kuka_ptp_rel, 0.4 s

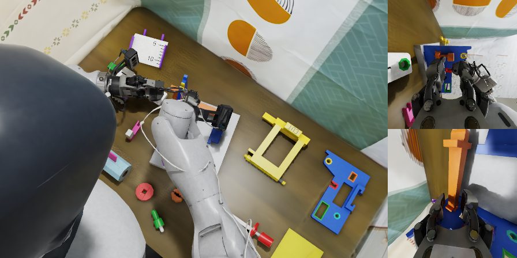R joints -47 -85 28 -77 75 35 -60, 489 49 61, 58 14 -80, -78 -17 -60, 38. L joints 76 -79 -92 -66 -12 -17 -65, 460 143 110, 53 -85 -5, 5 -3 100, 27. Camera 113 -203 1105, 28 19 -94, 55 -83 0

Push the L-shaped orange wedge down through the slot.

R: PTP_REL {A1 -3.05, A2 2.22, A3 2.27, A4 -11.63, A5 4.08, A6 3.60, A7 -9.60}
R: GRIP(38.0)
L: PTP_REL {A1 -4.05, A2 5.55, A3 4.07, A4 -8.10, A5 5.30, A6 12.13, A7 -3.33}
L: GRIP(1.4)
